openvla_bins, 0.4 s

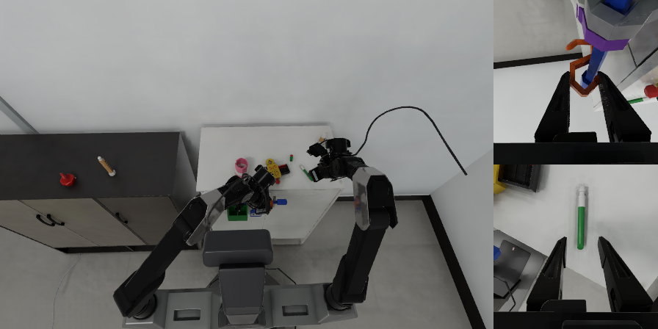R 259 27 1039, -27 8 96, 86 -43 28, 36. L 89 151 1028, 48 33 81, -3 -92 39, 28. Camera 958, 1 -52 -86

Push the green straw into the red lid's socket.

121 129 156 129 130 129 74 128 125 139 128 128 128 0
